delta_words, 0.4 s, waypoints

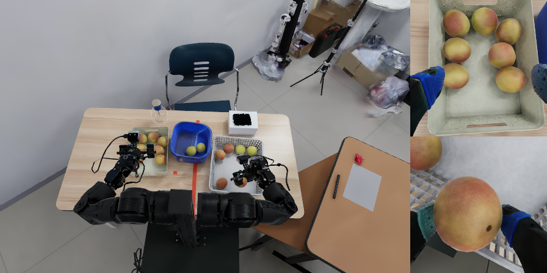R 193 1143 405, -23 97 -2, 92 23 32, 51. L -271 1038 535, 3 70 71, 100 -6 1, 79. Camera 1231, 2 87 49, 100 -2 0

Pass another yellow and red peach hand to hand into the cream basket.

R left 36 up 58 away 23 tipaway 15 ccw 12 tipleft 4 close 6 L right 1 near 1 tipaway 0 open 1
